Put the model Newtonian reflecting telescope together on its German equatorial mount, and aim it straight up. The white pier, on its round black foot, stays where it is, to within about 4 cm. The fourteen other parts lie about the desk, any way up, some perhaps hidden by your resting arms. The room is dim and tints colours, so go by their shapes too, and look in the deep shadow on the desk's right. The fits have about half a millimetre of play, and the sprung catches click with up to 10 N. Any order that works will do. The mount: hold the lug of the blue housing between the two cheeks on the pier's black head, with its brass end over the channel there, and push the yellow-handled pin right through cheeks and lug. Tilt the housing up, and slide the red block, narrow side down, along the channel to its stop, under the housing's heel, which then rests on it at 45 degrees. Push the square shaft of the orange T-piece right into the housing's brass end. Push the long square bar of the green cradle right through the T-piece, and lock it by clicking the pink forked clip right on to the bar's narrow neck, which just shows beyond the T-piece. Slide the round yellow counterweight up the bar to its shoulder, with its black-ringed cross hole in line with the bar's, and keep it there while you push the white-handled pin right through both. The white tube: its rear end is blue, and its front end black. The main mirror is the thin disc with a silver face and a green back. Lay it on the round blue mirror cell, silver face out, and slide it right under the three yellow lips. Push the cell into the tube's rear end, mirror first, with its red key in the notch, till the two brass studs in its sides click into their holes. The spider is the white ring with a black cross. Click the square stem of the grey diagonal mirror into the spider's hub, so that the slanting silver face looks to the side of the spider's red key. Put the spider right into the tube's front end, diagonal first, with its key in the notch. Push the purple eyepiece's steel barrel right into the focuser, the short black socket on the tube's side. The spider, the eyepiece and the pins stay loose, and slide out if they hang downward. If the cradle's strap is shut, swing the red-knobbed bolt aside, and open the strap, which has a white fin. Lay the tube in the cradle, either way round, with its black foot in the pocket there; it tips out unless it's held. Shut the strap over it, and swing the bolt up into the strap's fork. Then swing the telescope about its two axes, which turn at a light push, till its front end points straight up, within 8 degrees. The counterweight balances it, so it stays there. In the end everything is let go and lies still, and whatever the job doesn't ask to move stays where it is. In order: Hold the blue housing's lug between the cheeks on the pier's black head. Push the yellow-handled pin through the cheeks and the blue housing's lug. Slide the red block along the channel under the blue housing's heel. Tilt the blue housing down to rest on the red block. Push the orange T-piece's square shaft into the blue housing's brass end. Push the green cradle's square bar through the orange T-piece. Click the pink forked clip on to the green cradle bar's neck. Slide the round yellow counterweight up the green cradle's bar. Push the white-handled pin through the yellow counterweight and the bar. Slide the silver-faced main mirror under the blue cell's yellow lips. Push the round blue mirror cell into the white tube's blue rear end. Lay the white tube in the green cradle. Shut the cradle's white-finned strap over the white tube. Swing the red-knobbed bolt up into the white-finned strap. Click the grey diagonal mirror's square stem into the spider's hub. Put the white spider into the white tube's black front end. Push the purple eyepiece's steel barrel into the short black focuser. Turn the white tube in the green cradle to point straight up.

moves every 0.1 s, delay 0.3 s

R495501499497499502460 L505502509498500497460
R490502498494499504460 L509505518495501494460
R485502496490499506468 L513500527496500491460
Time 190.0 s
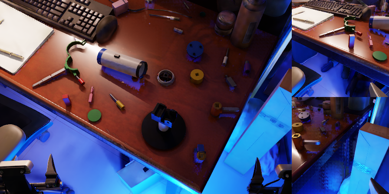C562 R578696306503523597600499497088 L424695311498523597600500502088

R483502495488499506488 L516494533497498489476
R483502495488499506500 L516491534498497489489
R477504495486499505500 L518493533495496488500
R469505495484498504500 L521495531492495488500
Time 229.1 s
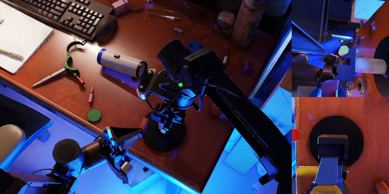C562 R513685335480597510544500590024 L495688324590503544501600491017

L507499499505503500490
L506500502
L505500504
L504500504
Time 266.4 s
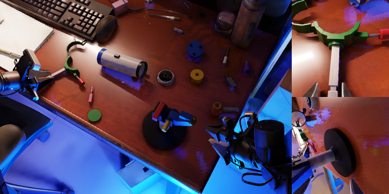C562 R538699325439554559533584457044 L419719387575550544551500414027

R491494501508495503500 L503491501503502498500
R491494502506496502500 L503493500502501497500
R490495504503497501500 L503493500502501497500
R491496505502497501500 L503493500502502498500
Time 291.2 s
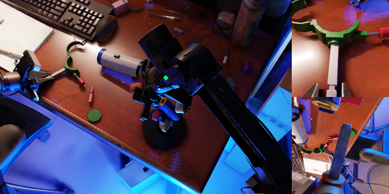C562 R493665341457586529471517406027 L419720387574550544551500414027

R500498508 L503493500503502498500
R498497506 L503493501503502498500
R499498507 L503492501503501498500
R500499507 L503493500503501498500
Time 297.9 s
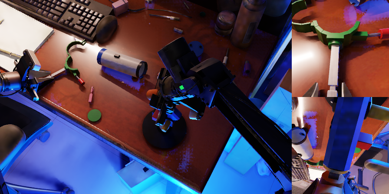C562 R503676343460586532467519408027 L419719388574550544551500414027

R500500501 L503491501503502498500
R500500501 L503493500503501498500
R501501501 L503494500502501498500
R502502500 L503492501503502498500
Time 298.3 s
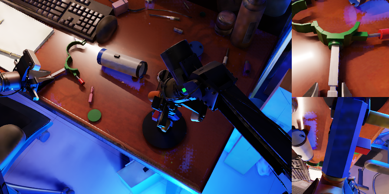C562 R504677342460586532467519408027 L419719388574550544551500414027

L503491501503502498500
L503492500502501498500
L503493500502501497500
L503493500502502498500
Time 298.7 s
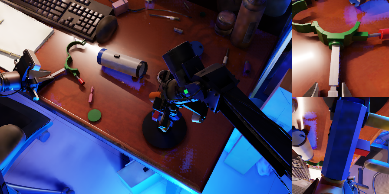C562 R504677342459585533467519408027 L419719388574550544551501414027

L503492500503502498500
L503493500503501498500
L503494500502501498500
L503492501503502498500
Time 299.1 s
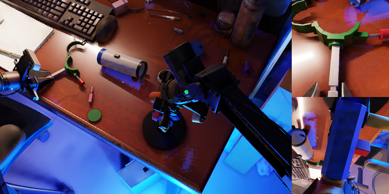C562 R504677342459585533467520408027 L419719388574550544551500414027

L503491501503502498500
L503492500502501498500
L503493500502501497500
L503493500503502498500
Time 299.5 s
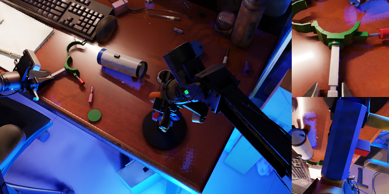C562 R504677342459585533467520408027 L419719388574550544551500414027

L503492501503502498500
L503492500503502498500
L503493500502501498500
L503493500502501497500
L503493500502501498500
L503492500503502498500
L503493500503502498500
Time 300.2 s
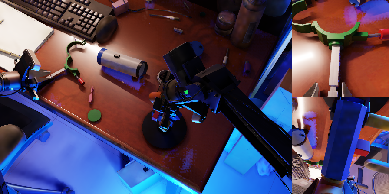C562 R504677342459585533467520408027 L419719387574550544551500414027

R500500501500501500514 L507492503503502497500
R500500501500501500514 L512492505504502496500
R499499501500500500512 L515492506505503495500
R499498499500499501500 L516492506505503494500
R499497498 L515492506504503494500
R499497497 L513494504503503494500
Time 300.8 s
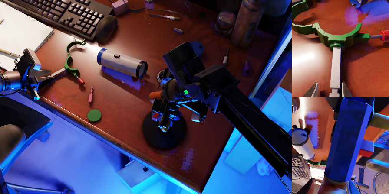C562 R504677343459585534467521408040 L421719389575549545551501414027

R499497496 L511493503503503495500
R499497496 L511492504504503495500
R499497496 L510492504504503496500
R500497496 L509492503504503496500
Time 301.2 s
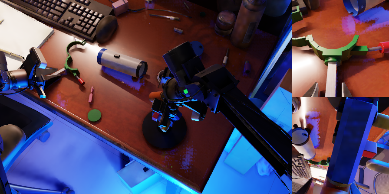C562 R504677344459584535467522408040 L425719390577546544549501413027

R500498497 L510492502503502496500
R500498498 L507492502503502496500
R500498498 L505492500503502496500
R500498498 L504492500503502497500
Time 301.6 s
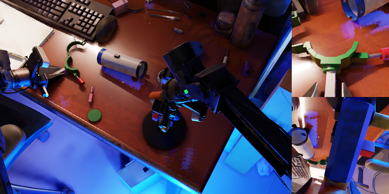C562 R504677343458584534467521408040 L427719391578543544549501413027

R500499498 L504493499503502497500
L503493499502502497500
L503492499503502497500
L503491500503502497500
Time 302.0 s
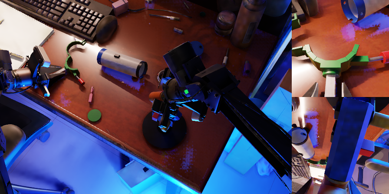C562 R504677343458584534467521408040 L428719392579543544549501413027

L503492500503502497500
L503491499502502498500
L503491499503503498500
L503492500503502497500
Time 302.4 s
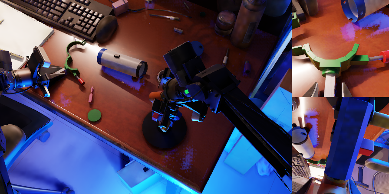C562 R504677343458584534467521408040 L428719392579543545549501413027

L503492500503502497500
L503492499502502497500
L503492499502502497500
L504493499502502497500
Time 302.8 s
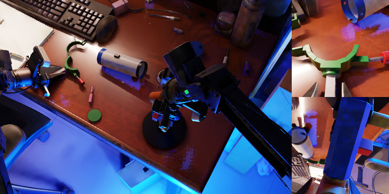C562 R504677343458584534468521408040 L428719392579543545549501413027

L503492499503502498472
L503492499503502498472
L503492500503502498486
L503492500503502498490
